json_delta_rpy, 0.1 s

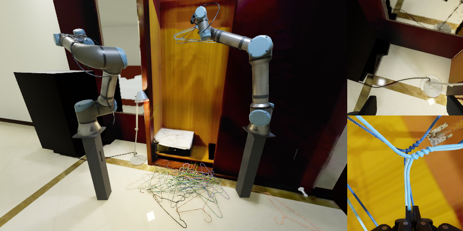R 456 -254 1430, 95 -29 -10, -5 -49 87, 4. L 380 710 1082, 49 0 -87, 1 -100 0, 88. Camera -946 46 1149, 93 -3 -35, -3 -100 1

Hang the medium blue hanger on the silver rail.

{"right": {"grip": 0.20}}
